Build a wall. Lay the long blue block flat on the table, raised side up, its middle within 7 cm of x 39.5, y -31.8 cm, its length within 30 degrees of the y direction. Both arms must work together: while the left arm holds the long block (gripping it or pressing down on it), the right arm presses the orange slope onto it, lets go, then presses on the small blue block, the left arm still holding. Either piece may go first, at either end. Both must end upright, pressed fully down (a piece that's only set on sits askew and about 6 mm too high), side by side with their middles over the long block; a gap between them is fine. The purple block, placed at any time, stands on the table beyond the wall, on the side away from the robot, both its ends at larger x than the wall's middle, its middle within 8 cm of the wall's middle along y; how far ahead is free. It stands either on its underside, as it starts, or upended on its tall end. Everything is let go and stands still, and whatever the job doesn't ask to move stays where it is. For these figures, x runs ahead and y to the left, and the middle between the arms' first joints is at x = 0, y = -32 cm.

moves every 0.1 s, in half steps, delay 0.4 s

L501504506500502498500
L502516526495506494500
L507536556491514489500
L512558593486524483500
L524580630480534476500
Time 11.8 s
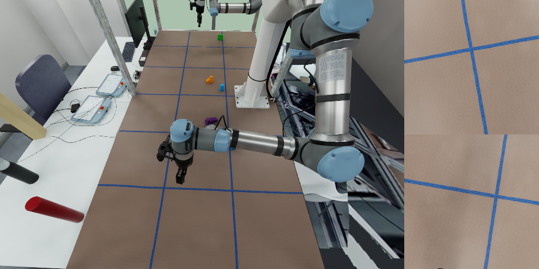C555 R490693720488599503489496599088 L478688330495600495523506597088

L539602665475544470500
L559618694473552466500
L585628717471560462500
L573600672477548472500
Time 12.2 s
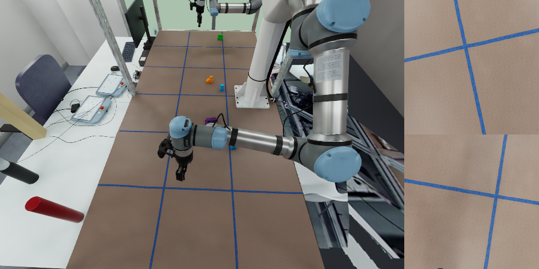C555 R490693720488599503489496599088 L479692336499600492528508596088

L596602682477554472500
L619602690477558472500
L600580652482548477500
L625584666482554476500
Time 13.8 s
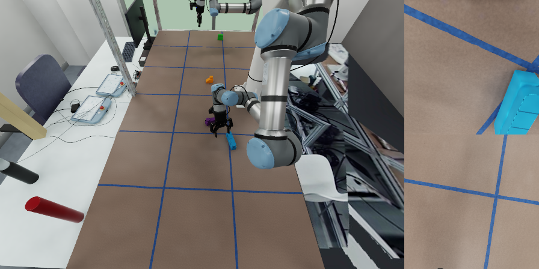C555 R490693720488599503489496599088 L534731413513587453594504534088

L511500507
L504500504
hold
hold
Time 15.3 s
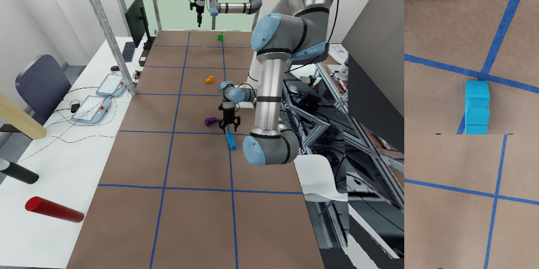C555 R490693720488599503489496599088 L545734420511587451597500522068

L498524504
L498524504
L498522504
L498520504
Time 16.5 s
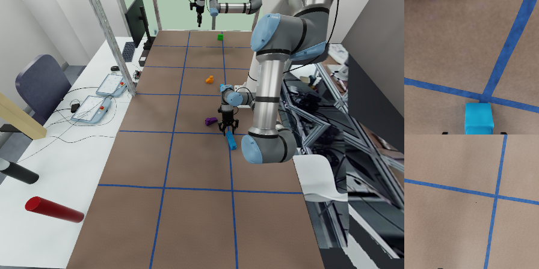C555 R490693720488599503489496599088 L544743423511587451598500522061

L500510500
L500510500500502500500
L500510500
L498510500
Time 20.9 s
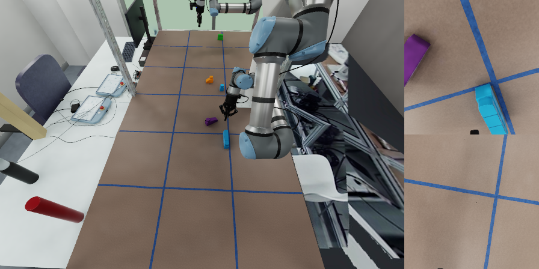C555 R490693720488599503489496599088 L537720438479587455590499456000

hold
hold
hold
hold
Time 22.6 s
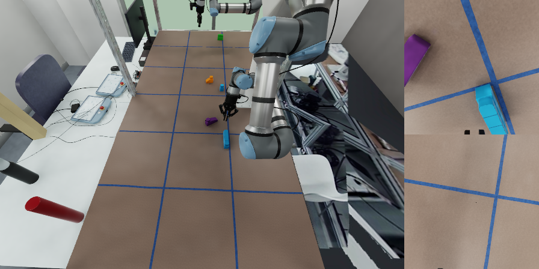C555 R490693720488599503489496599088 L537721438480587454591499459020

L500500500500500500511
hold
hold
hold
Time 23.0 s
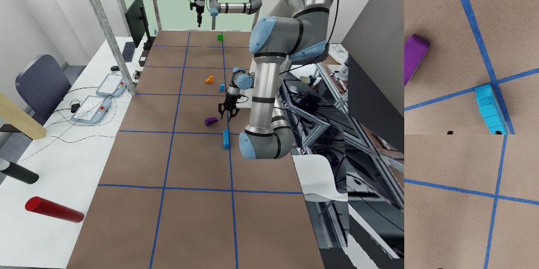C555 R490693720488599503489496599088 L537721438480587454591499459055

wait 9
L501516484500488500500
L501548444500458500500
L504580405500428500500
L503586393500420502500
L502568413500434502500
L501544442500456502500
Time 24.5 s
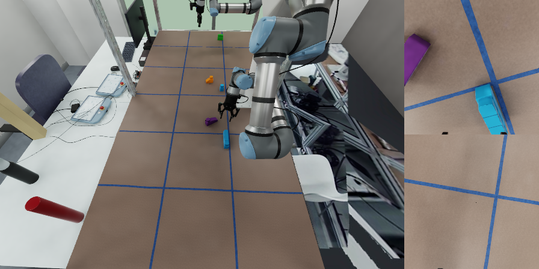C555 R490693720488599503489496599088 L537721437481587454592499460061

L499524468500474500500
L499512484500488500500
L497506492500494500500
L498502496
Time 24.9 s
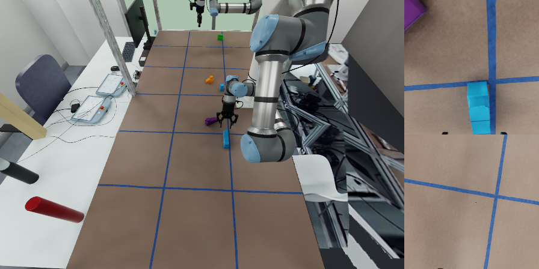C555 R490693720488599503489496599088 L537730427494587451599500487061

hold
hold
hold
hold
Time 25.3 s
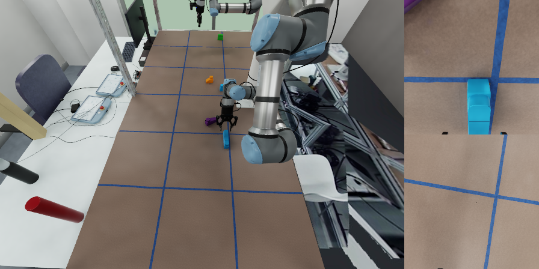C555 R490693720488599503489496599088 L537732424498587450600500495061

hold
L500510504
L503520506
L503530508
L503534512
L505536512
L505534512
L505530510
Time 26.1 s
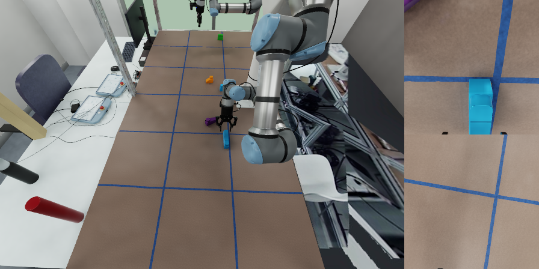C555 R490693720488599503489496599088 L537733423498587450600500496061

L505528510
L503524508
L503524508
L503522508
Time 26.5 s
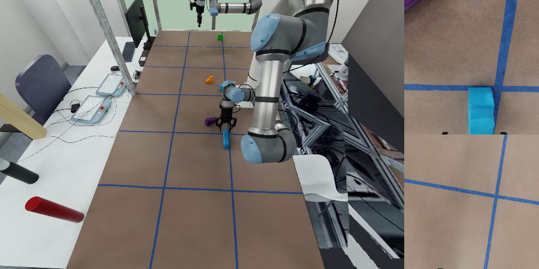C555 R490693720488599503489496599088 L537737424498587450600500496061

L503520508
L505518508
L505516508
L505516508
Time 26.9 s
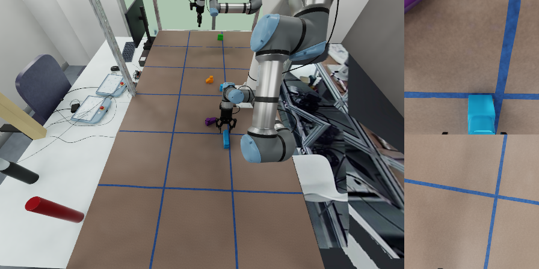C555 R490693720488599503489496599088 L537740425498587450600500496061

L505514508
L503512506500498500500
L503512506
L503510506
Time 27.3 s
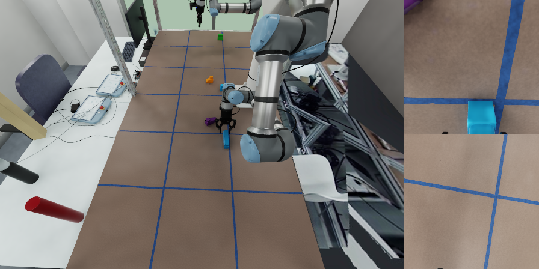C555 R490693720488599503489496599088 L537742425498587450600500496061

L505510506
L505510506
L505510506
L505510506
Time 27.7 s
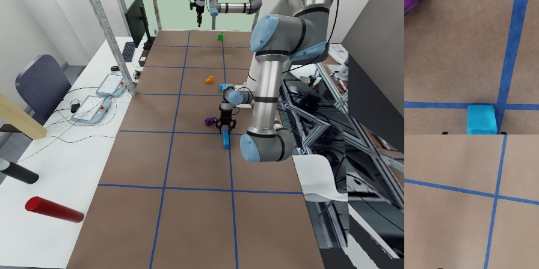C555 R490693720488599503489496599088 L537744426498587450600500496061

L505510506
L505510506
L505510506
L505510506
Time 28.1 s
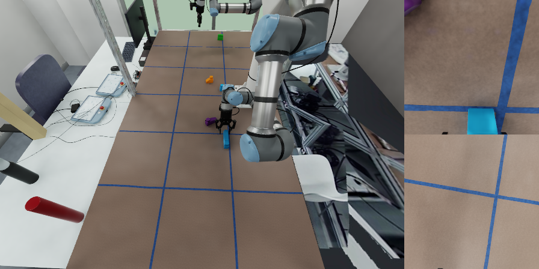C555 R490693720488599503489496599088 L537745426498586450600500497061

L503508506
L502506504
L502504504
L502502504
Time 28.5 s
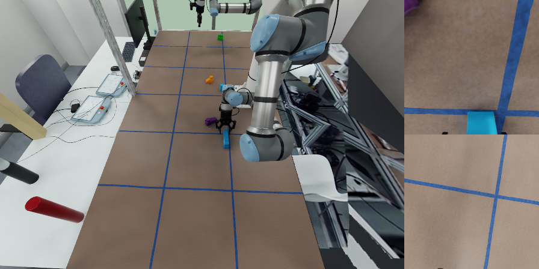C555 R490693720488599503489496599088 L537746426498586450600500497061

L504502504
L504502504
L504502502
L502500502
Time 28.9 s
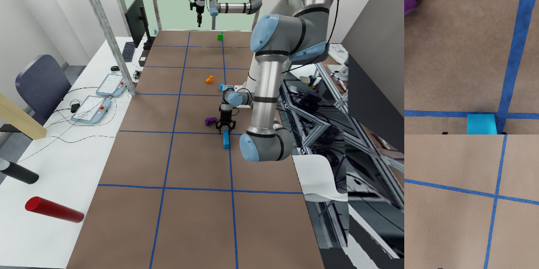C555 R490693720488599503489496599088 L537746427498587450600500497061

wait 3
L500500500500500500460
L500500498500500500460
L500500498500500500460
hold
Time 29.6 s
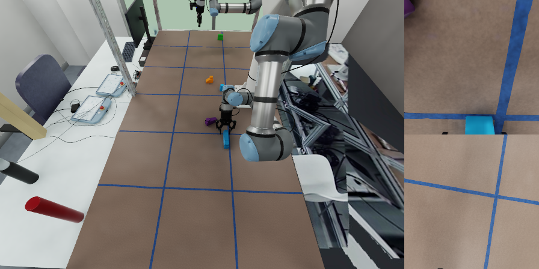C555 R490693720488599503489496599088 L538747427498587450600500496061

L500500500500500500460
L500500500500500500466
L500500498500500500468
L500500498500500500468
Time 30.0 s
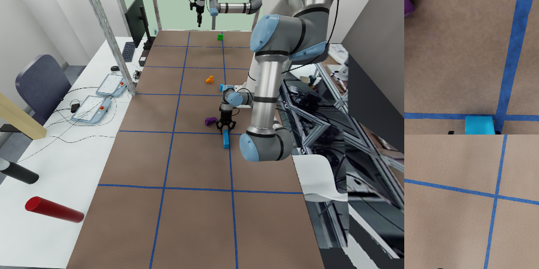C555 R490693720488599503489496599088 L538747427498587450600500497041

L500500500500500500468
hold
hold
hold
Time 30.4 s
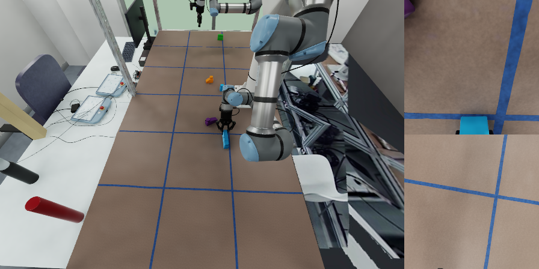C555 R490693720488599503489496599088 L538747427498587450600500497032

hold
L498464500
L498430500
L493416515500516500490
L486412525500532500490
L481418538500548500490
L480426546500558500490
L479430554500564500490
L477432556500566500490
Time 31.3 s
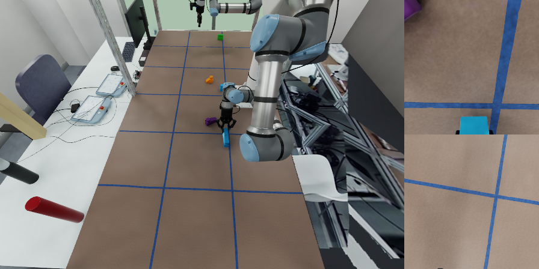C555 R490693720488599503489496599088 L538741427498587450600500495032

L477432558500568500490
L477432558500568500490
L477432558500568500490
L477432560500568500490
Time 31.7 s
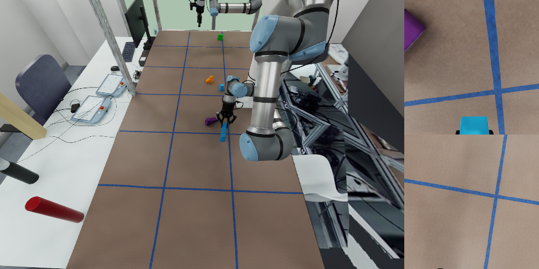C555 R490693720488599503489496599088 L535731432487587452596500473032

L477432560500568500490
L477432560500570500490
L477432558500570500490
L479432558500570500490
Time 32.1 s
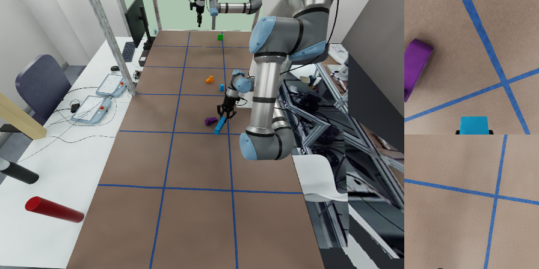C555 R490693720488599503489496599088 L533723439474587457585500447032

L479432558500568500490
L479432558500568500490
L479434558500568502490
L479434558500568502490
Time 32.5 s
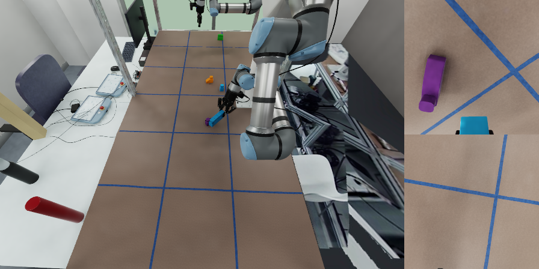C555 R490693720488599503489496599088 L530715446463587467566500425032

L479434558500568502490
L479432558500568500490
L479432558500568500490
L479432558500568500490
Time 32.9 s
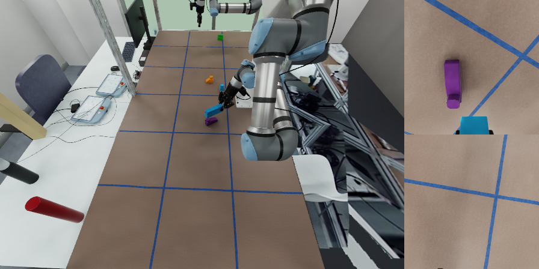C555 R490693720488599503489496599088 L527707453455587479542500409032

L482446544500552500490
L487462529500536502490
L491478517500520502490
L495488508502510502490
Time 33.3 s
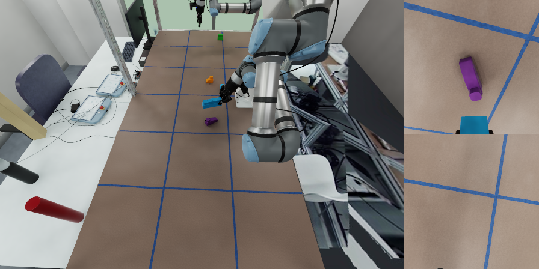C555 R490693720488599503489496599088 L525700460451587492515500401032

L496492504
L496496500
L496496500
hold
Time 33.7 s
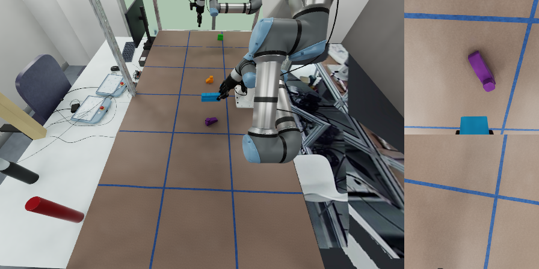C555 R490693720488599503489496599088 L523695464450587501497500400032

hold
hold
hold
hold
